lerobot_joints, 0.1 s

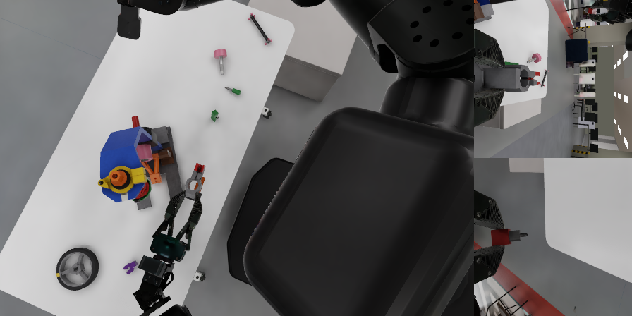R joints -60 -46 69 -77 61 27 78, 618 -463 284, 38 -58 -72, 92 26 28, 22. L joints 0 40 -36 -89 22 -21 -54, 288 25 182, 4 -98 -20, -100 -4 0, 26. Camera 161 16 958, 7 -16 -98, -93 -38 0
{"right_j1.pos": -60.0, "right_j2.pos": -46.1, "right_j3.pos": 69.0, "right_j4.pos": -77.0, "right_j5.pos": 61.0, "right_j6.pos": 27.4, "right_j7.pos": 77.8, "right_grip.pos": 23, "left_j1.pos": 0.1, "left_j2.pos": 40.4, "left_j3.pos": -35.9, "left_j4.pos": -88.6, "left_j5.pos": 21.7, "left_j6.pos": -21.4, "left_j7.pos": -54.0, "left_grip.pos": 27}

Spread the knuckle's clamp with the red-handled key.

{"right_j1.pos": -65.0, "right_j2.pos": -49.4, "right_j3.pos": 69.2, "right_j4.pos": -79.7, "right_j5.pos": 72.7, "right_j6.pos": 29.2, "right_j7.pos": 81.8, "right_grip.pos": 0, "left_j1.pos": 0.1, "left_j2.pos": 40.4, "left_j3.pos": -35.9, "left_j4.pos": -88.6, "left_j5.pos": 21.7, "left_j6.pos": -21.4, "left_j7.pos": -54.0, "left_grip.pos": 0}
